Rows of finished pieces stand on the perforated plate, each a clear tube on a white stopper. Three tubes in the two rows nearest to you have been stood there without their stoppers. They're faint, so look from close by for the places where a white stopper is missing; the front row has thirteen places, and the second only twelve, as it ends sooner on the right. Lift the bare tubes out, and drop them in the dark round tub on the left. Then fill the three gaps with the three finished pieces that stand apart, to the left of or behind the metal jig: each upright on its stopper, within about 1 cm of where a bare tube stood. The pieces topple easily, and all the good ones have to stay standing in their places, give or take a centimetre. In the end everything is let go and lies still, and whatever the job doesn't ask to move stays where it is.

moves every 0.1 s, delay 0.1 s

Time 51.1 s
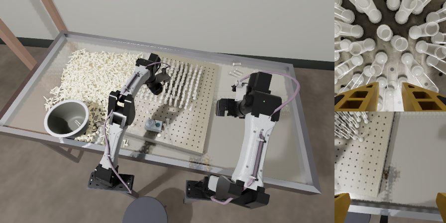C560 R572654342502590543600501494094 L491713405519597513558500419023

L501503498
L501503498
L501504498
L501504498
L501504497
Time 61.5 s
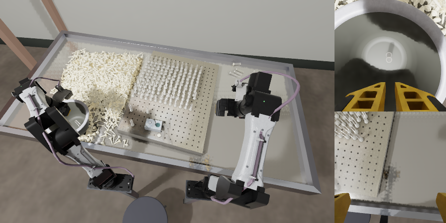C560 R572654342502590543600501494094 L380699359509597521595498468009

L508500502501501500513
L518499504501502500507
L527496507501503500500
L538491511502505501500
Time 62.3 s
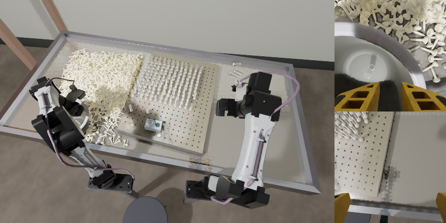C560 R572654342502590543600501494094 L394703363513597519592495461022

L546488511504504501500
L536487509504503501500
L535487509504502501500
L537488510504502501500
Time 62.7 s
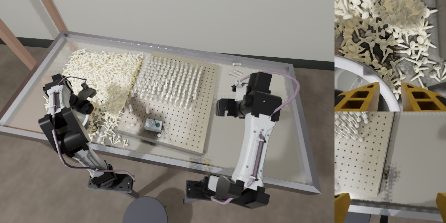C560 R572654342502590543600501494094 L406703366514597520590496456022

L544488510504503501500
L535488508503502501500
L534487507503502501500
L536488509504502501500
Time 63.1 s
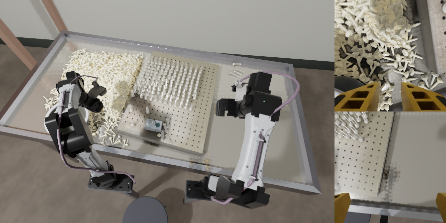C560 R572654342502590543600501494094 L418703369516597520587495451022

L543489510504503501500
L534488507504502501500
L533488506504501501500
L536488507504502502500
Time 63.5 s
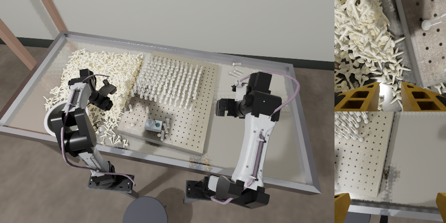C560 R572654342502590543600501494094 L429703373518596520585495447022

L543488509504503502500
L533488507504502502500
L531489508504501502500
L533489509504501502500
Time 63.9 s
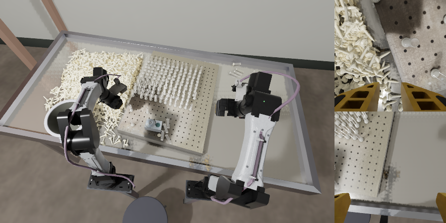C560 R572654342502590543600501494094 L442703375520596520582495443022

L540490511504503502500
L532490511504502502500
L531490514504501502500
L534491517504501502500
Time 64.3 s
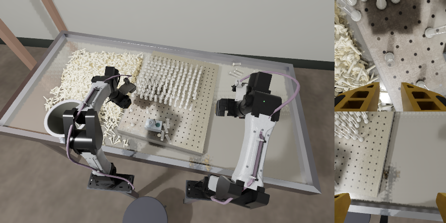C560 R572654342502590543600501494094 L453703377521596520579496439022

L542491519505503501500
L533490516505502501500
L532490515504501501500
L535489516505502501500
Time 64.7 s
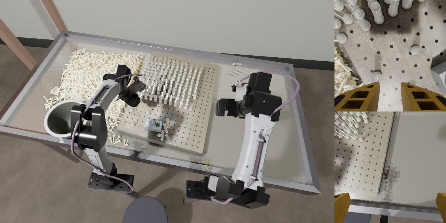C560 R572654342502590543600501494094 L464704380522595520576496435022

L543490517505503501500
L535491514504502501500
L534491515505502501500
L537490516505502501500
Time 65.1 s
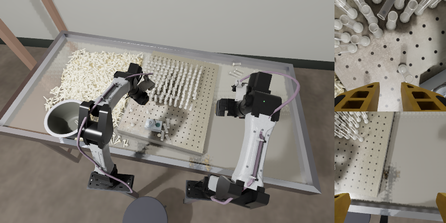C560 R572654342502590543600501494094 L475704383524595520573496431022

L544490517505503501500
L536490514505502501500
L534491512504502501500
L536491513504502501500
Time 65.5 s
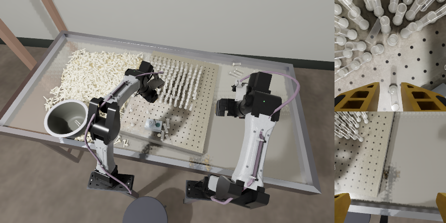C560 R572654342502590543600501494094 L487704387525595521569497428022

L544491515505503501500
L536493510504502501500
L536493510504502501500
L537492512504502501500
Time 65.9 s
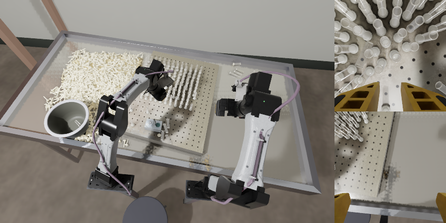C560 R572654342502590543600501494094 L499704391527594521566498425022

L541491514504503501500
L536493509504503501500
L529498508503501501500
L523501507502500502500
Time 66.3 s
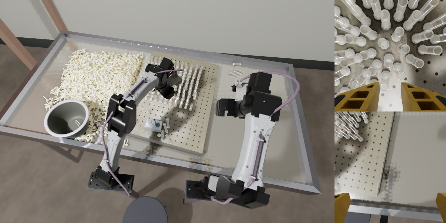C560 R572654342502590543600501494094 L509705394528594520562498422022

L520503507502500503500
L518504505502500503500
L516502504502500502500
L514498504503500502500
